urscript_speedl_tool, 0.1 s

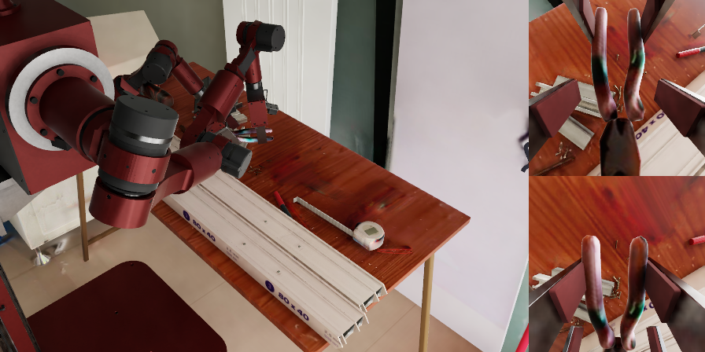R -5 776 1174, 13 99 0, 8 -1 -100, 50. L -79 771 1169, 55 83 4, 7 0 -100, 78. Camera 873, 0 62 79, 100 0 0

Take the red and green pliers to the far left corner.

speedl(in_tool([0.000, 0.000, 0.000, 0.00, 0.00, 0.00]), a=5) # right
rq_move(233) # right
speedl(in_tool([-0.002, 0.004, -0.002, 0.00, 0.00, 0.00]), a=5) # left
rq_move(157) # left
